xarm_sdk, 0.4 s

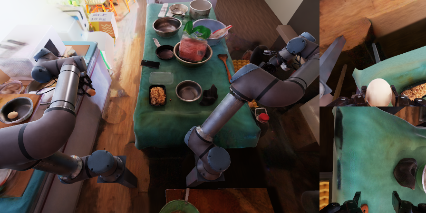R 547 -680 592, -4 45 -89, -3 89 45, 56. L 403 421 635, -10 -48 -87, 91 -40 11, 42. Camera -194 -15 1405, 53 1 -85, -1 -100 -2
right.set_servo_cartesian([546.7, -679.7, 591.9, 153.2, -1.3, -177.5])
right.set_gripper_position(542)
left.set_servo_cartesian([403.0, 420.9, 635.1, 173.0, 28.4, 63.2])
left.set_gripper_position(411)

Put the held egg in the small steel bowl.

right.set_servo_cartesian([579.1, -826.8, 506.3, 167.7, -0.4, -178.4])
left.set_servo_cartesian([367.5, 577.4, 639.6, 175.1, 16.1, 55.7])
left.set_gripper_position(241)
